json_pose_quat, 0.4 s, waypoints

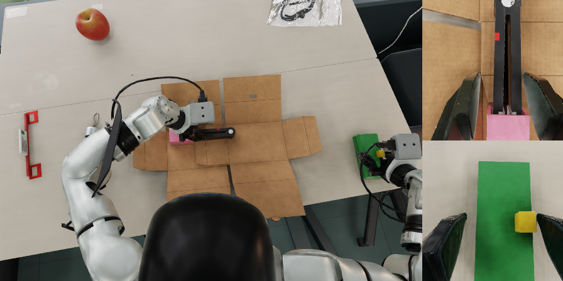R 246 -416 38, 63 2 -78, 3 -100 0, 63. L 311 25 37, 5 -55 -83, -100 -9 0, 38. Camera 76 3 671, 31 0 -95, 0 -100 0
{"right": {"position": [0.246, -0.416, 0.038], "rotation": [0.004, -0.943, -0.015, -0.334], "gripper": 0.063}, "left": {"position": [0.311, 0.025, 0.037], "rotation": [0.194, 0.705, -0.647, 0.214], "gripper": 0.038}}

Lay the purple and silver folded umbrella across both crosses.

{"right": {"position": [0.246, -0.417, 0.018], "rotation": [0.002, -0.944, -0.015, -0.329], "gripper": 0.064}, "left": {"position": [0.310, 0.037, 0.078], "rotation": [0.166, 0.742, -0.605, 0.237], "gripper": 0.070}}
